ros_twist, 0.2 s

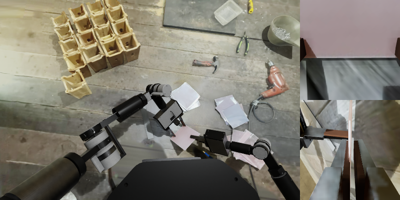R 282 -127 69, 28 74 -61, -49 -44 -75, 3. L 332 -68 18, -57 -51 -64, -67 74 0, 74. Camera 222 126 945, 29 -4 -96, -4 -100 3

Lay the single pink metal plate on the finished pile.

right_twist: {linear: {x: 0.000, y: 0.000, z: 0.000}, angular: {x: 0.00, y: 0.00, z: 0.00}}
right_gripper: {position: 0.000}
left_twist: {linear: {x: 0.000, y: 0.000, z: 0.000}, angular: {x: 0.00, y: 0.00, z: 0.00}}
left_gripper: {position: 0.074}
